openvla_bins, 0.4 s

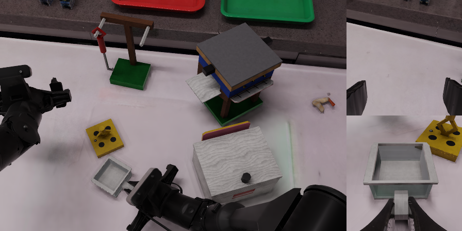R -93 160 757, -74 -13 66, 52 -73 44, 14. L -293 -59 729, -18 -47 87, 98 -18 11, 79. Camera 752, 0 -51 -86

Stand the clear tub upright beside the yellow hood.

127 128 127 128 125 128 87 128 128 128 128 128 128 87
